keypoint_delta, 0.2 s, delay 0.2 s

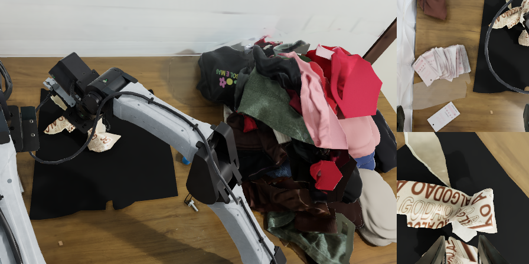R -69 765 573, -16 86 48, 52 -34 78, 28. L -185 559 341, -14 87 47, 95 -1 30, 98. Camera 872, 22 78 58, 96 -27 0

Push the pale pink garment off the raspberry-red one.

R553435479501502501510499505 L500500500
